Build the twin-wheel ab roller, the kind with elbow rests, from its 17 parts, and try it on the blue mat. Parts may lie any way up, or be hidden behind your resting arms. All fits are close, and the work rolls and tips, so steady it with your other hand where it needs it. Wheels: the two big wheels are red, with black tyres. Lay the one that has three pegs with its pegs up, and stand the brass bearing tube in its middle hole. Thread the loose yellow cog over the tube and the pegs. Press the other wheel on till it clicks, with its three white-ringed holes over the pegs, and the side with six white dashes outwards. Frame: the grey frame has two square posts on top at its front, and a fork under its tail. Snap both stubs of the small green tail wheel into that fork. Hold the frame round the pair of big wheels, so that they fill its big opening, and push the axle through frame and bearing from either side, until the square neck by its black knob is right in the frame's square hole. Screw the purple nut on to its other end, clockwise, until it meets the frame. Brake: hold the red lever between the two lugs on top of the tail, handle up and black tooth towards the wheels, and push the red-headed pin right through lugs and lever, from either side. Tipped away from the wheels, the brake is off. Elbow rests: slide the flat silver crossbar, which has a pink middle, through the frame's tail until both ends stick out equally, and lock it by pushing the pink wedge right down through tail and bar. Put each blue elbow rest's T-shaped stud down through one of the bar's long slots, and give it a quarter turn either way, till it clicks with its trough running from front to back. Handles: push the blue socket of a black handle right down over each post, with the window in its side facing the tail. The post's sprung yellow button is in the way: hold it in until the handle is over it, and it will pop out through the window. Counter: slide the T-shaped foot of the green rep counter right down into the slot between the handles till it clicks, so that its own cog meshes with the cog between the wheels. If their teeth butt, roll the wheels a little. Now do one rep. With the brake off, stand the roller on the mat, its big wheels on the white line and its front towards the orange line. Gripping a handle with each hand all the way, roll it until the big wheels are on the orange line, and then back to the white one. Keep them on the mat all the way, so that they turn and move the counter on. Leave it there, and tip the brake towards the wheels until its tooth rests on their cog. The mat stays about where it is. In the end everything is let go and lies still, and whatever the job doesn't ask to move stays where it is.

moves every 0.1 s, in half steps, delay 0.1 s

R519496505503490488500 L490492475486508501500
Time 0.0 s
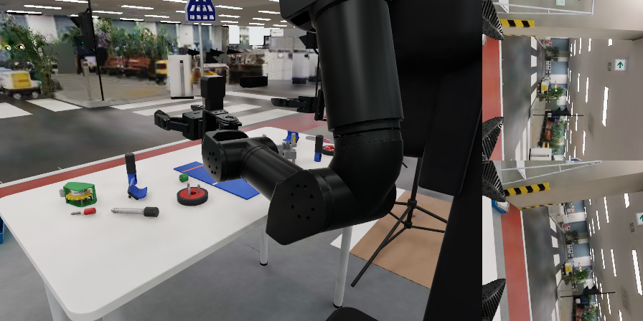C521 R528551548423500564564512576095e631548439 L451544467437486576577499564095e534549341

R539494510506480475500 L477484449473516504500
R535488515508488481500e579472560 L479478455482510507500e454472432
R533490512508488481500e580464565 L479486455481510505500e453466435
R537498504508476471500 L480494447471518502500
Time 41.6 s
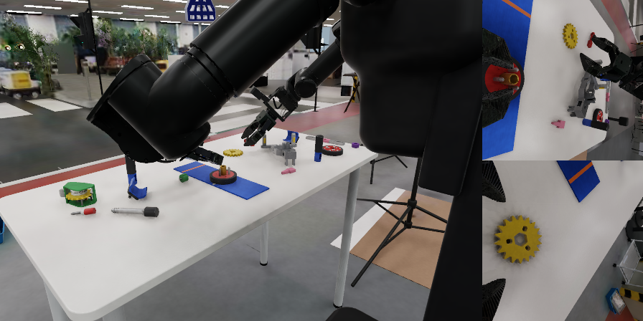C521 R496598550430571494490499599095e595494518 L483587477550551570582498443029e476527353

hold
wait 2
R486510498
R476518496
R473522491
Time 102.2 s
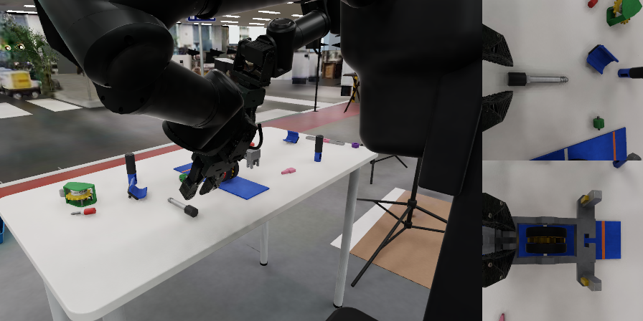C521 R497571472480596518568500573025e573482512 L473591423461582542573500568035e472500323

L506516495508500507500
L503520498508500507500
L502520499506500508500
Re492476496 L503518498504500505500
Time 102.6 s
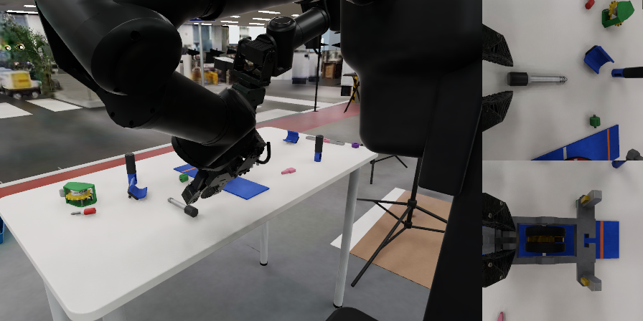C521 R497571472480596519568499574025e573480512 L473593423456576547573500568035e474501321

Re493478498 L503510498
L503504498
hold
hold
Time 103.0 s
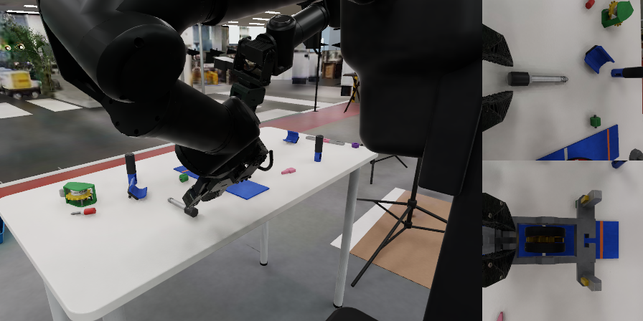C521 R497570472480596519568499574025e572478511 L473595423455575548573500568035e474503322

hold
hold
hold
hold
hold
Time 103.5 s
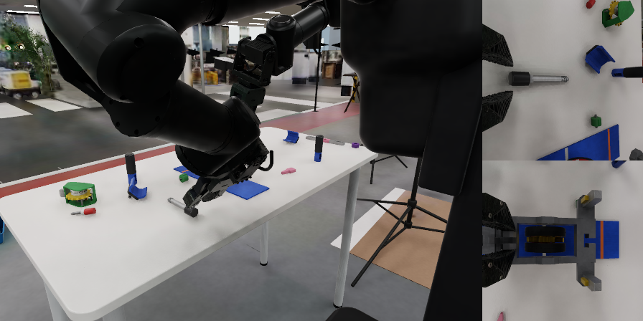C521 R497571472480596519568499574025e572477511 L473595423455575548573500568035e475503322

hold
L493512508
L487522513
L483524514
L486512508
L489508509
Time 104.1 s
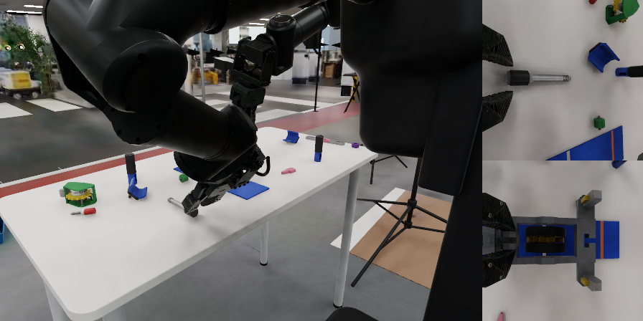C521 R497571472480596519568499574025e572477511 L472599424455575548573500568035e474506323

L487508510
L486510511
L487510510
L487510510
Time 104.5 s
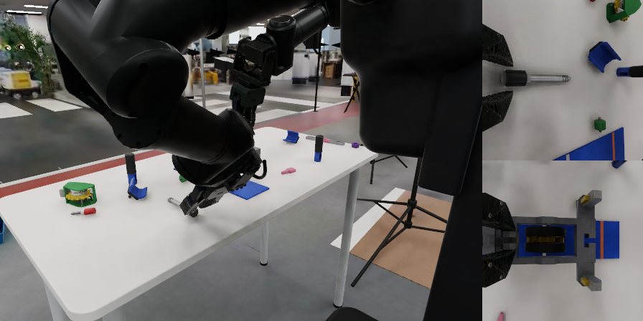C521 R497571472480596519568499574025e572477511 L471601426455575548573500568035e474507325

L487508510
L489504509
L494500505501500502464
L494498502501500502464
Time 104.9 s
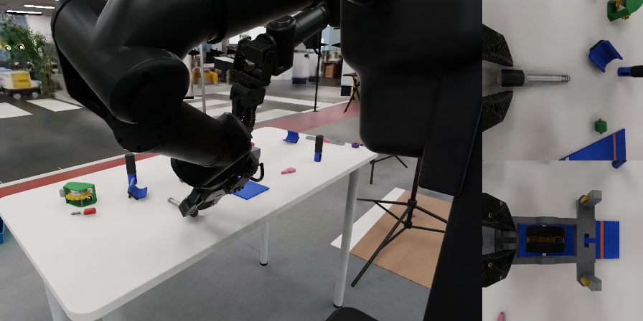C521 R497571472480596519568499574025e572477511 L469603427455575548573500568031e474509326

L496498501501500502473
L496500501500500500477
L497500500500500500477
L496500501500500500477
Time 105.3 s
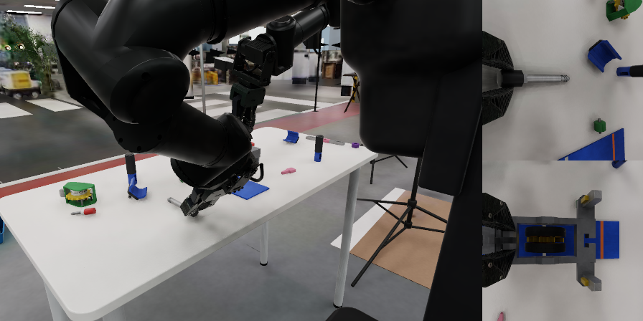C521 R497571472480596519568499574025e572477511 L469603427455575548573500568024e474509326

hold
hold
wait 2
R497512500 L500470500501504504490
R493524498501502502490 L500440500501510507490
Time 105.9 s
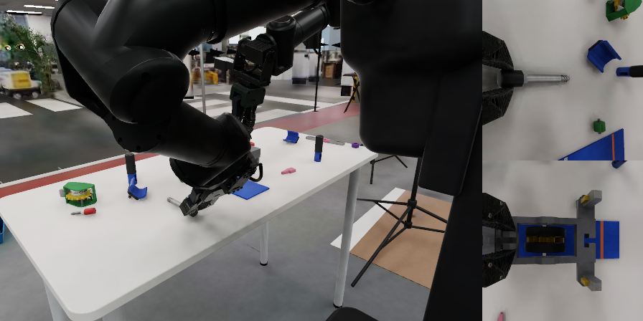C521 R497571472480596519568500574025e572478511 L469602427455575548574501568024e474508326

R497520500 L499450506502508506490
R502510499 L496466508503518510490
L498472507504528517490
L491474507503532520490
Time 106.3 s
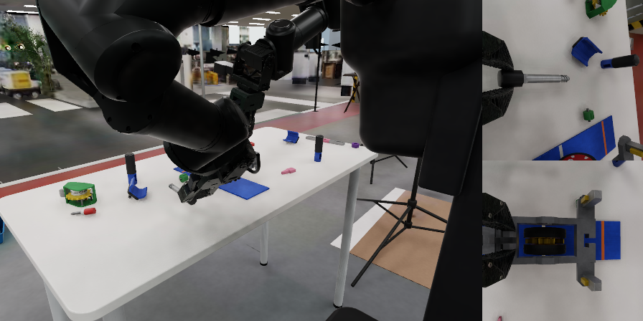C521 R496573472480596519568499573025e571479511 L468594428455571554580505559024e473502323

L490478510501532520490
L482484512501532520490
Re496490498 L478488515502532519490
Re496488498 L474496513502532522490
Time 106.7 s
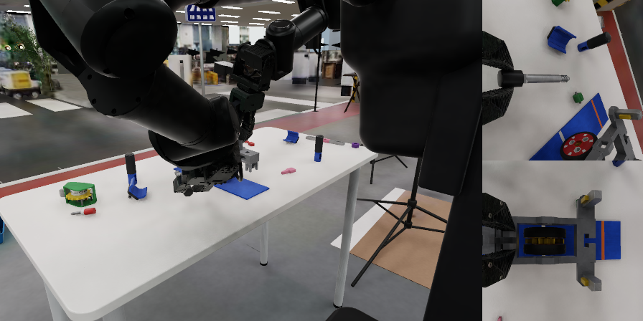C521 R496574472480596519568500573025e571479511 L466590430460564566591517538024e473497320

L474500513502532522490
L474504513501530520490
L473504514501530520490
L477506516503532520490
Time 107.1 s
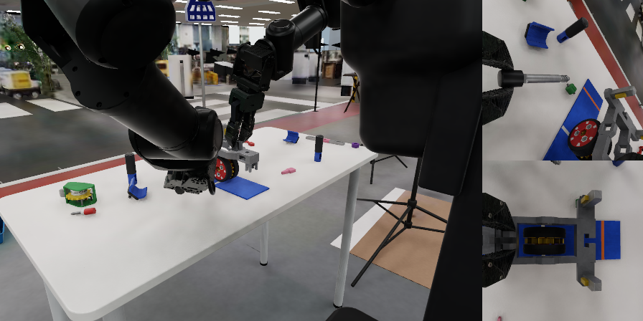C521 R496574472480596520568499573025e570478510 L461590433468558575594531516024e473496319

L477508516503532520490
L478512515501532520490
L478508517502532522490
L481508521503532520490
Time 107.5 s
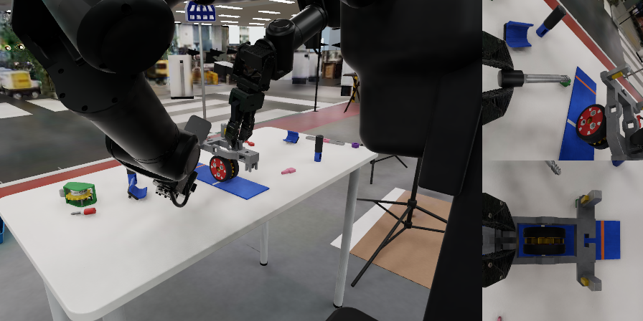C521 R496574472480596519568499573025e570478510 L457591437479553582589545494024e473497321

L482510522502532519490
L484510525502530519490
L486506527503530520490
L494504531503532520490
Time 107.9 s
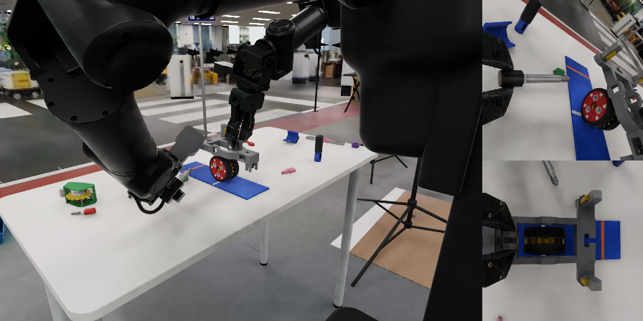C521 R496574472480596519568500573025e570478510 L454593441492549587578557475024e472501324

L495502532503532520490
L503500533503532520490
L507500528503530520490e497526525
L505498519503520513490e501520514
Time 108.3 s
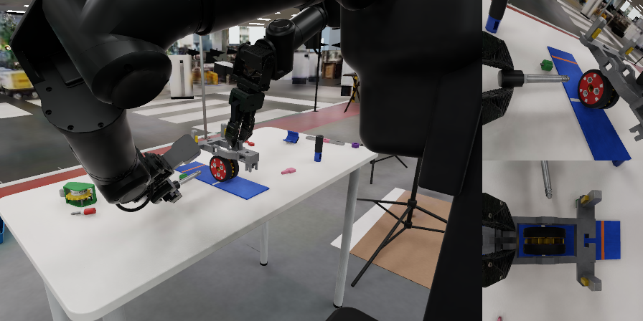C521 R496574472480596519568500573025e570478510 L454594446505548588561568459024e470505330

L507498515501508504490
L513500513500506503490
L518498516502508503490
L515496516502508503490
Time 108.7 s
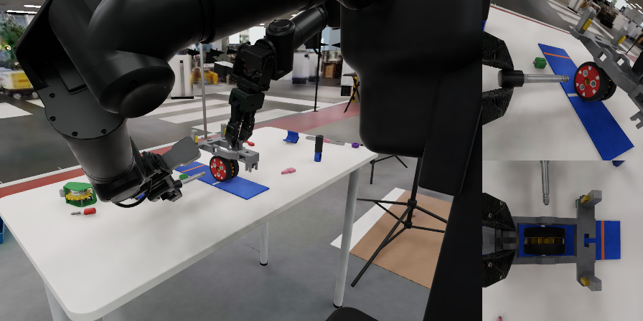C521 R496574472480596519568500573025e570478510 L456594448510548587554571455024e470507332

L512498516501506504490
L512498516501508504490
L513496513
L505496506
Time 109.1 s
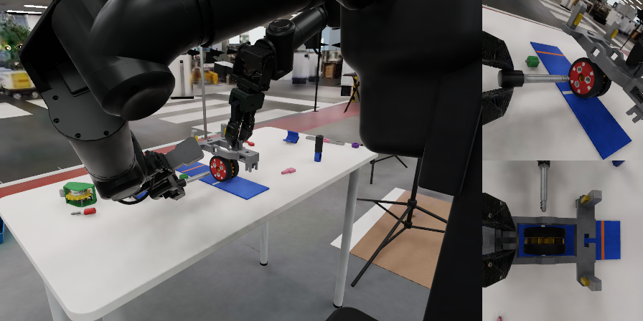C521 R496574472480596519568500573025e570478510 L457594451512548587550573453024e470508333

L504498502
L504500502
L504500502
L504498502
L504498502
L504498502
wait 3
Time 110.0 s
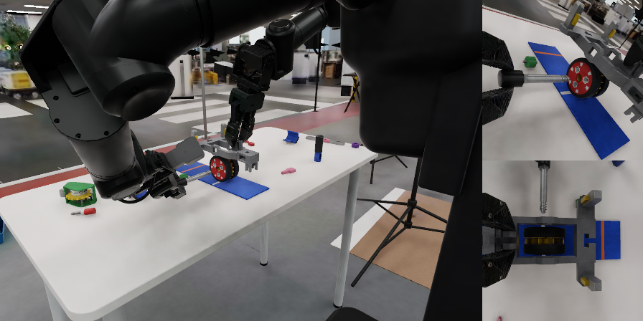C521 R496574472480596519568500573025e570478510 L458594451513548587550573453024e470508334

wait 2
R503502500
R503512500
R501520502
R501518502
R500516500
R498516501
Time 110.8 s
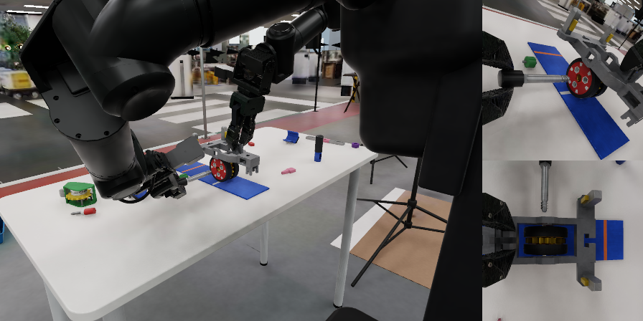C521 R496576472480596519568500573025e570479510 L458594451513548587550573453024e470508334

R501520502
R501518502
R501518502
R500516500
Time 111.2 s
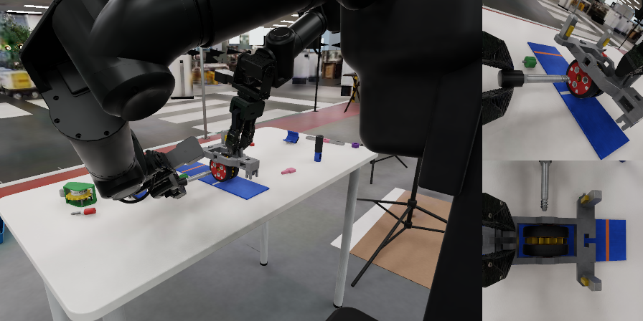C521 R496579472480596519568500573025e569480510 L458594451513548587550573453024e470508334

R501510502
R500504500
R500502503
hold
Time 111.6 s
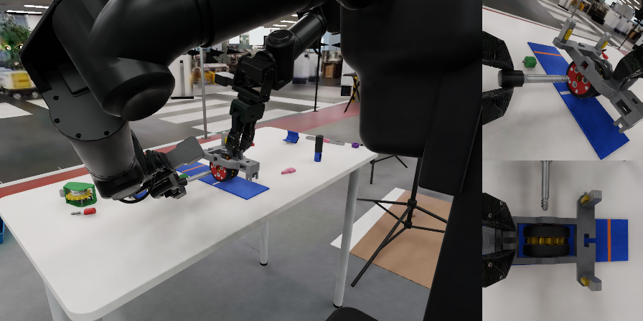C521 R496581472480596519568500573025e569481509 L458594451513548587550573453024e470508334

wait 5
R501510502 L504500505
R500518503 L506500511500498500490
R501524502 L510498513
R500522497 L512498511500498500490
R500520497 L507500509
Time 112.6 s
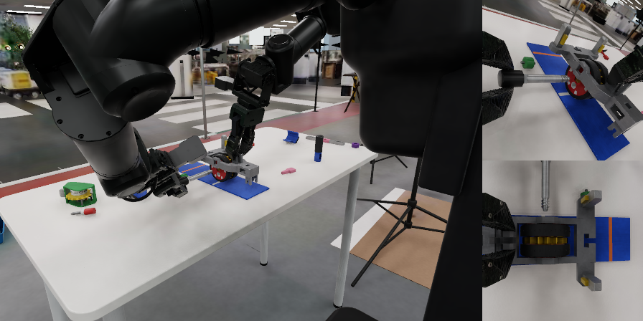C521 R496584472480596519568500573025e569483509 L459594453512548587550573453024e470508334

R500510497e506516501 L507500505
R500510500e507518502
R499512498
R500514500
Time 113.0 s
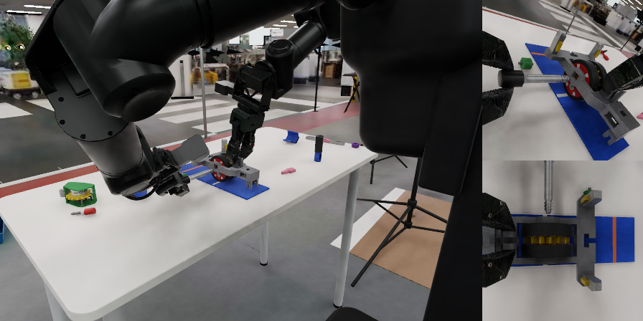C521 R496587472480596520568499573025e569486509 L459593454511548587550573453024e470509334

R499514498
R500510497
hold
hold
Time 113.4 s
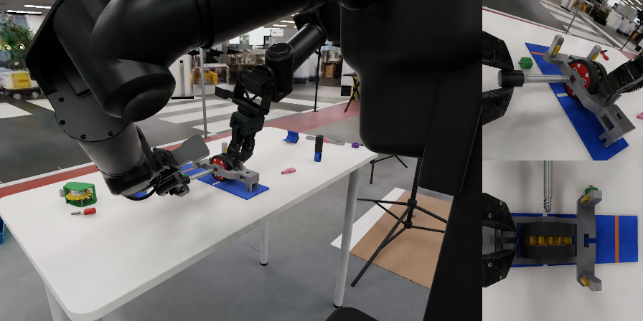C521 R496589472480596519568499573025e569487508 L460594454511548587550573453024e470509334

hold
L505500503
L508502507
L513502510
L512500511
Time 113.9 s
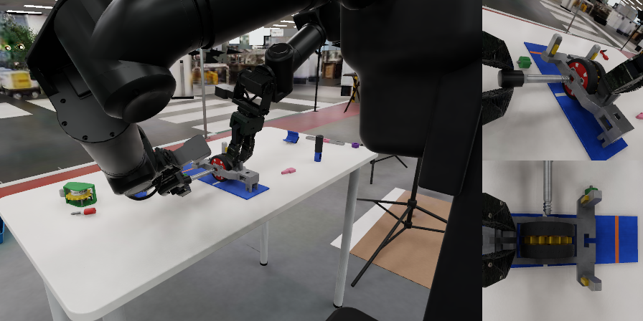C521 R496589472480596519568500573025e569487508 L461594455511548587550573453024e470509334

L513500510
L510500510
L509500508
L509500508
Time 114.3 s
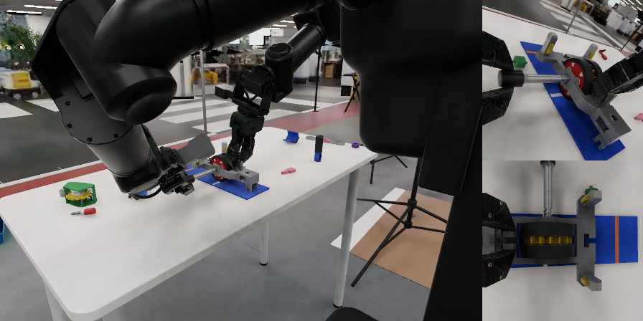C521 R496589472480596519568499573025e569487508 L463594457511548587550573454024e470510335

L509500508
L507500505
L504500502
hold
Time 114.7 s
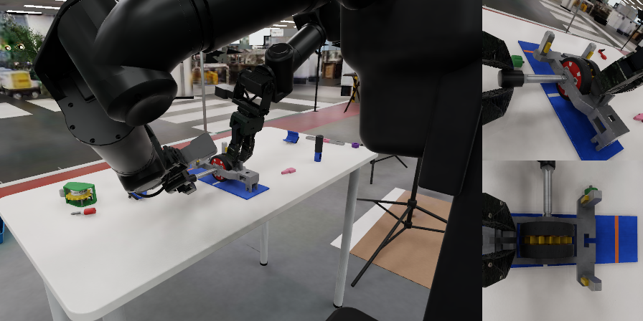C521 R496589472480596520568499573025e569487508 L464594458511548587550573453024e470510335

hold
L507500505
L510500510
L509500508
L509500508
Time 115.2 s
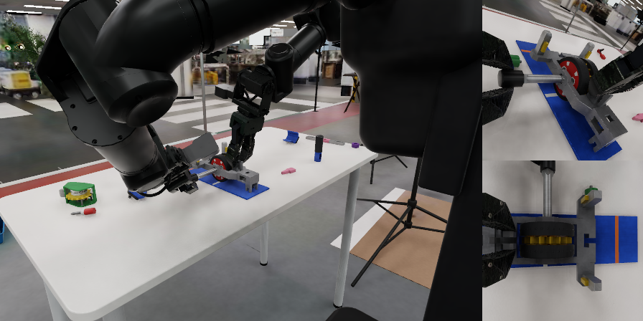C521 R496589472480596520568499573025e569487508 L465594459511548587550573453024e470511336

L509500511
L509500508
L504500505
hold
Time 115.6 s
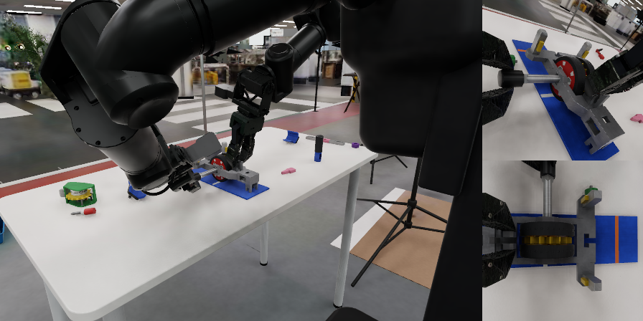C521 R496589472480596520568499573025e569487508 L466594461511548587550573453024e470511336

hold
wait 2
L507500509
L517500518
L523500523
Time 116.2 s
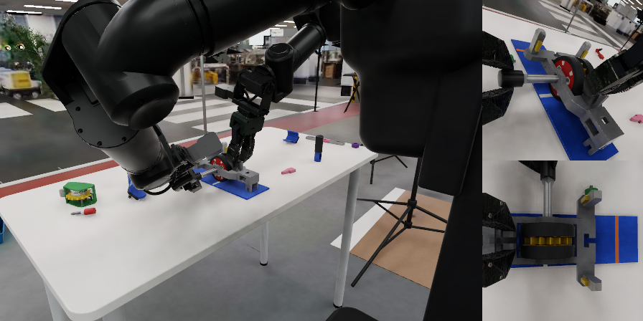C521 R496589472480596520568499573025e569487508 L467594462511548587550573453024e470512337

L522500521
L513500513
L512500511
L512500511
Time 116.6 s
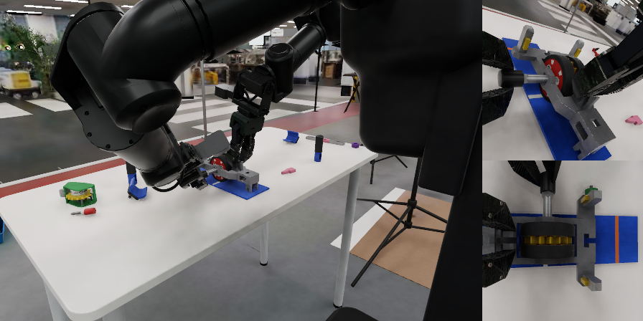C521 R496589472480596519568499573025e569487508 L471594466511548587550573454024e470513339

L513500513
L509500508
L509500508
L507500509
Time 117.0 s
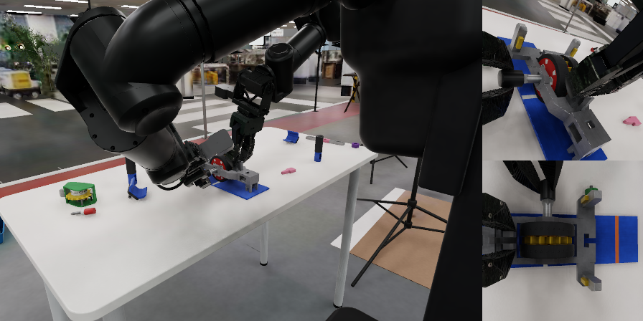C521 R496589472480596519568499573025e569487508 L473594468511548587550573454024e470514340

L509500508
L509500508
L507500505
L505500503
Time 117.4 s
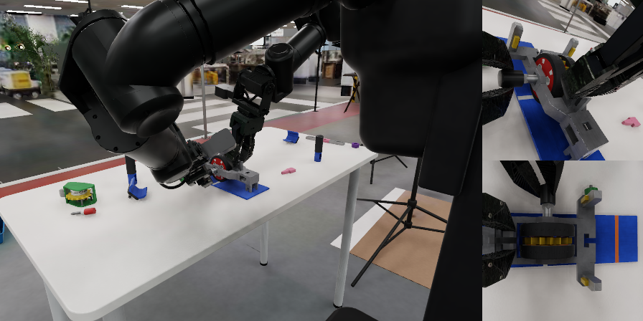C521 R496589472480596520568499573025e569487508 L474594469511548587550573454024e470515340

L505500503
L505500503
L504500502
L504500502
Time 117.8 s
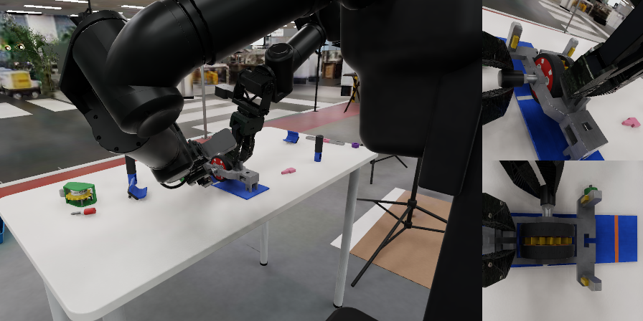C521 R496589472480596520568499573025e569487508 L474594469511548587550573454024e470515341

L503500500
hold
L507500505
L510500510
L513500513
L513500513
L512500508
L512500508
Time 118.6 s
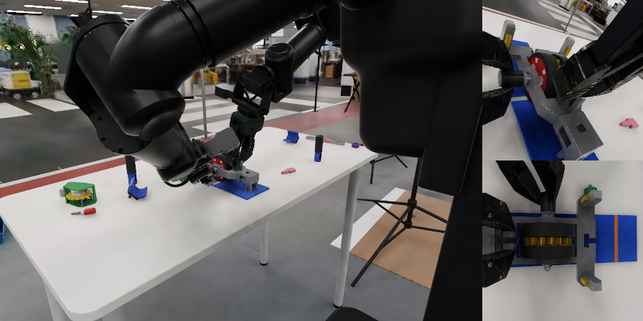C521 R496589472480596520569499573025e569487508 L476594472511548587550573453024e470516342

L513500510
L513500510
R499500496 L512500506
R499500493 L511500504
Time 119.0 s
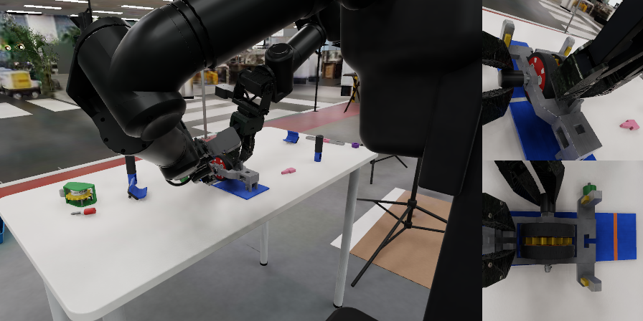C521 R496589473480596520569499572025e569487508 L476594473510548587550573454024e470516343

R499498493 L511500504
R499498493 L511500504
R499500493 L511500504
R499500493 L511500501
R499500493 L511500501
R499500493 L510500503
R499500493 L510500503
R499500493 L510500503
R499500493 L511500501
R499500493 L511500501
R499500493 L510500503
R499500493 L504500502
R499500493 L499500498501502502490
R499500493 L499502498
R499500493
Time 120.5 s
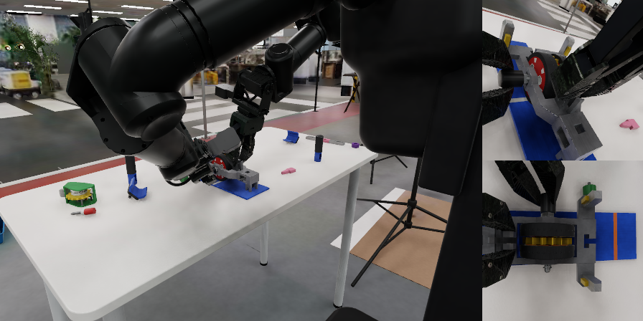C521 R496589473480596520569499572025e569487509 L476594473511548587549574454024e470516343

R499498493
R499498493 L501500502
R499500493 L504500505
R499500493 L504502505495500497490
R499500493 L502502503491500492490
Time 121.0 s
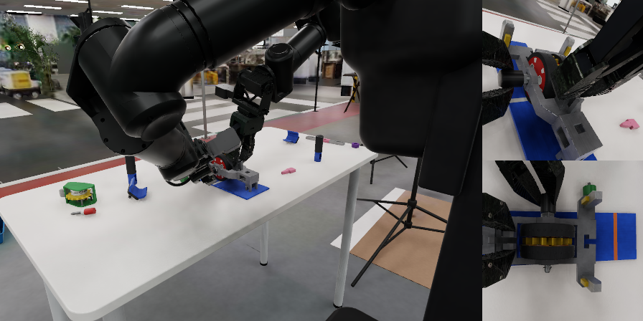C521 R496589473480596520569499572025e569487509 L476594473511548587549573453024e470516343

R499500493 L502502503499500498490
R499500493 L504502502508500507490
R499500493 L504502499510500510490
R499500493 L504500499510500510490
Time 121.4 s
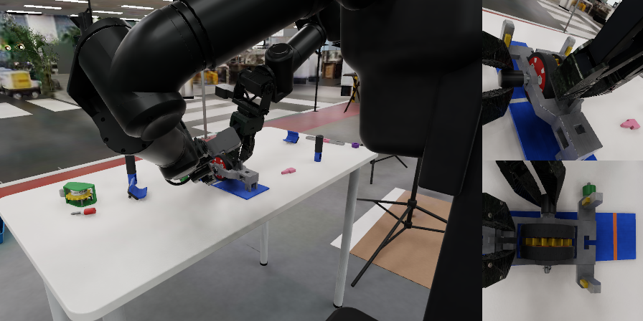C521 R496589473480596520569499572025e569487509 L476594473510548587548575454024e470516343

R499500493 L504500499501500502490
R499500493 L504500499494500492490
R499498493 L504500499490500487490
R499498493 L503500500488500489490
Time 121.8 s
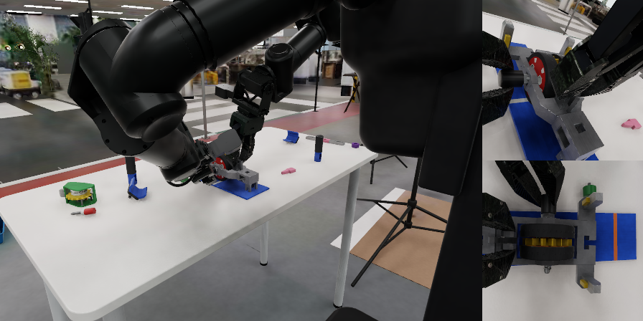C521 R496589473480596520569499572025e569487509 L476594473510548587549574454024e471517343

R498500494 L503498500498500497490
R498500494 L501498502508500507490
R498500494 L505500503508500507490
R498500494 L509500505
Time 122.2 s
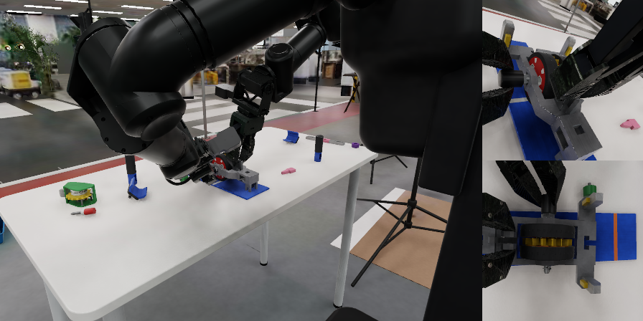C521 R496589473480596520569499573025e569487509 L476594473510548587549574453024e470516343

R498500494 L507500505
R499500493 L508500504
R499500493 L508500504
R499500493 L508500504
R499500493 L508500504
R499500493 L508500504
R499500493 L507500502
R499500493 L507500502
R499500493 L508500504
R499500493 L508500504
R499500493 L507500502
R499500493 L507500502
R499500493 L508500504
R499500493 L501500502500504500490
R499500493 L494502502
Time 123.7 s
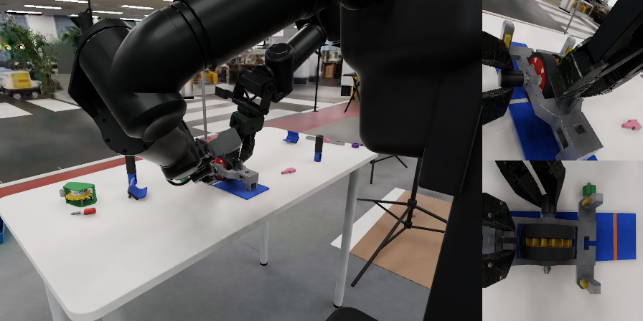C521 R496589473480596520569499572025e569487509 L476594474510548587548575454024e471517343

R499500493 L496502501
R499500493 L496502501
R499500493 L498500504
R499500493 L499500506
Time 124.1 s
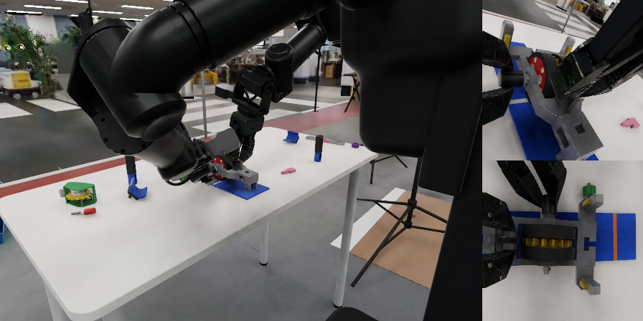C521 R496589473480596520569499572025e569487509 L476594474511548587547574453024e470517344

R499500493 L499502506492500493490
R499500493 L501504504482502484490
R501500492 L500502503498500497490
R501500492 L500502503514500514490
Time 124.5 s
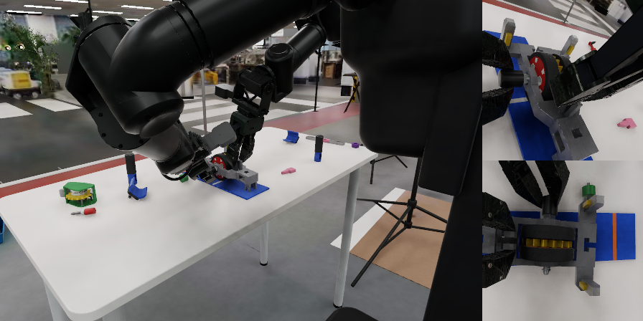C521 R496589473480596520569499572025e569487509 L476594474514552584551569449024e470516345

R501500492 L503502498521498519490
R501500492 L503500498521498519490
R501500492 L505502496503500500490
R501500494 L503502498485500484490
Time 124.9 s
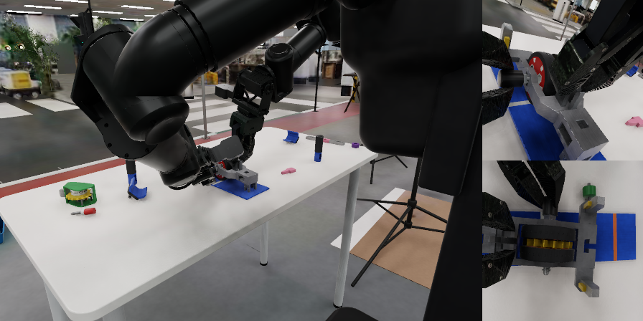C521 R496589473480596520569499573026e569487509 L476594474508543590542580458024e471518344

R501500494 L502500499479500481490
R499500493 L500498500479500481490
R501500494 L498498501498500497490
R499500496 L497498505516500513490
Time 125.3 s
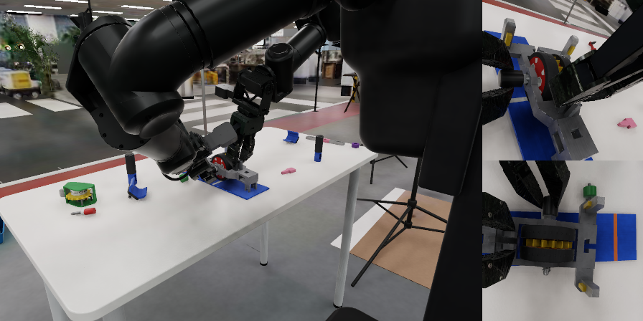C521 R496589473480596520569499573026e569487509 L476594474514552584551569449024e470516345

R499500496 L501500504513500510490
R501500494 L507502505
R501500494 L505500503
R501500494 L505500503
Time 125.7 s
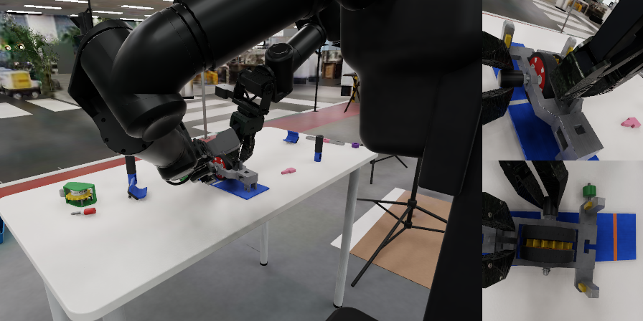C521 R496589473480596520569499572026e569487509 L476594475512548587546575453024e470517345

R499500493 L505500503
R499500493 L505500503
R499500493 L505500503
R499500493 L505500503
R499500493 L505500503
R499500493 L505500503
R499500493 L505500503
R499500493 L504500502
R499500493 L504500502
R499500493 L505500503
R499500493 L505500503
R499500493 L500502503500506500490
R499500493 L494502505501510502490
R499500493 L494502502501508502490
